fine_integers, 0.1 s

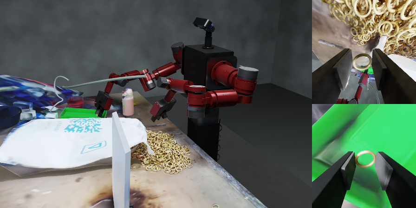R 633 -345 42, 41 3 -91, 22 -97 7, 31. L 360 62 131, 27 -46 -85, 86 50 1, 30. Camera 942 1678 847, -32 -88 -34, -94 34 0
63301,-34526,4152,30253,3638,6579,3133,36000,6239,13089,13112,22771,-3706,2989

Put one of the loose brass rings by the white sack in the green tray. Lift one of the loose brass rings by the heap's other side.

63536,-34466,3126,30259,3653,6538,2039,35891,5914,12894,12685,21870,-4463,2427
